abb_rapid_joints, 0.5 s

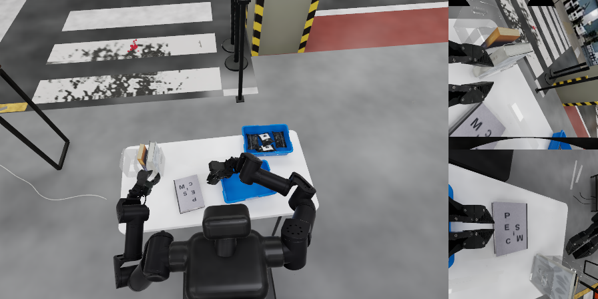R joints -57 -31 64 -106 -16 50 55, 451 66 192, 1 58 -81, 99 13 11, 11. L joints 7 32 19 -127 -1 55 -38, 507 377 211, 80 -14 -58, -35 -89 -28, 31. Camera -168 0 1443, 55 -2 -84, -6 -100 -2
T_ROB_R: MoveAbsJ [-56.5,-31.0,63.6,-105.8,-15.6,49.5,55.3], vmax, fine, tool0;
T_ROB_R: g_MoveTo 11.5;
T_ROB_L: MoveAbsJ [7.5,32.2,19.4,-127.1,-1.4,54.9,-38.0], vmax, fine, tool0;
T_ROB_L: g_MoveTo 31.4;

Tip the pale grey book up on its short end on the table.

T_ROB_R: MoveAbsJ [-51.4,-33.9,67.4,-114.3,-9.6,49.3,46.0], vmax, fine, tool0;
T_ROB_R: g_MoveTo 5.0;
T_ROB_L: MoveAbsJ [20.8,35.5,20.1,-128.5,-5.5,38.9,-39.0], vmax, fine, tool0;
T_ROB_L: g_MoveTo 20.6;
